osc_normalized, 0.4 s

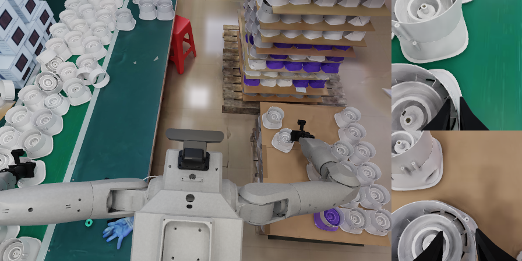R 592 -641 115, 64 -1 -77, -3 -100 -2, 35. L 192 806 379, 64 9 -76, 13 -99 0, 10. Camera -187 -15 1496, 49 2 -87, 5 -100 1

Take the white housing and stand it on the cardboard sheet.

[0.015, -0.014, 0.202, -0.002, -0.005, -0.002, 0.20, -0.014, -0.015, 0.099, -0.006, 0.006, 0.000, 1.00]
